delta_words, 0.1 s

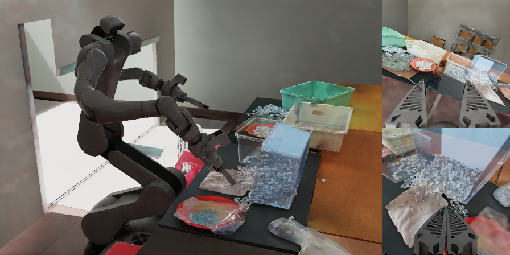R 155 758 1475, 58 80 18, 30 -1 -95, 0. L 65 648 2080, 87 35 -35, -23 -33 -91, 119. Camera 827, 0 34 94, 100 0 0

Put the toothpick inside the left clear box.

R left 2 down 1 away 1 tipaway 0
